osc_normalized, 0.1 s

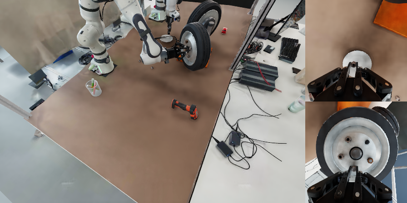R 624 -239 235, 68 73 3, -55 49 68, 20. L 285 162 72, 0 -1 -100, 51 -86 0, 21. Camera 853 -1130 863, -29 48 -83, 87 50 -2

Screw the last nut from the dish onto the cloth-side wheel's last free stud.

[-0.001, 0.002, 0.002, 0.214, 0.229, 0.004, 1.00, 0.000, 0.000, 0.000, 0.000, 0.000, 0.000, 1.00]
